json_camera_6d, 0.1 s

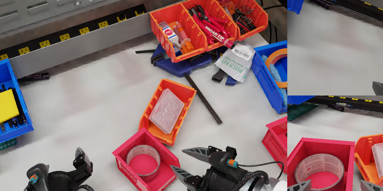R 84 148 794, -73 -24 63, 61 -64 47, 44. L -183 152 826, -10 -43 90, 87 -48 -14, 79. Camera 845, 0 -57 -82
{"right": {"position": [0.084, 0.148, 0.794], "rotation": [-0.296, -0.730, -0.616, 0.610, -0.641, 0.466], "gripper": 0.044}, "left": {"position": [-0.183, 0.152, 0.826], "rotation": [-0.489, -0.764, -0.420, 0.867, -0.479, -0.138], "gripper": 0.079}}

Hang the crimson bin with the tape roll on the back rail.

{"right": {"position": [0.078, 0.150, 0.790], "rotation": [-0.300, -0.722, -0.624, 0.582, -0.656, 0.480], "gripper": 0.044}, "left": {"position": [-0.183, 0.152, 0.826], "rotation": [-0.489, -0.764, -0.420, 0.867, -0.479, -0.138], "gripper": 0.079}}
